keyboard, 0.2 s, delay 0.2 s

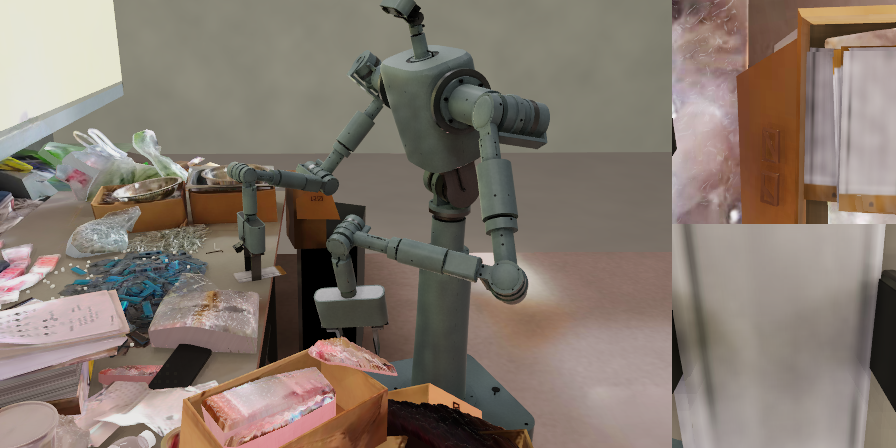R -253 808 1784, 0 100 -1, -41 1 91, 57. L 60 798 1322, 18 96 23, 98 -14 -16, 71. Base. Head -6 55. Camera 821, 0 34 94, 100 0 0

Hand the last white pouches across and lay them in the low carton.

R> d1 r15 s8 e14 j1 x11 L> a32 r16 w39 i1 q5 j2 z11
